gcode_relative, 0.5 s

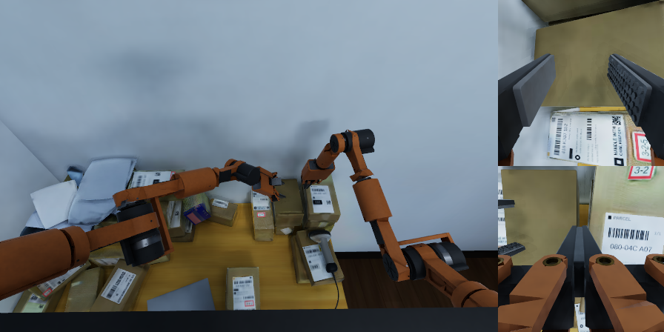R 608 -230 281, 30 2 -95, 4 -100 -1, 0. L 620 -141 234, 30 -57 -77, -94 -3 -34, 47. Base. Camera 59 1 1012, 66 -1 -75, -1 -100 0

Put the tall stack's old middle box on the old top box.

T1 G91 G1 X0.1 Y-1.0 Z0.1
T2 G91 G1 X5.2 Y-4.3 Z-8.4 A-0.2 B0.4 C-0.1 S48.2
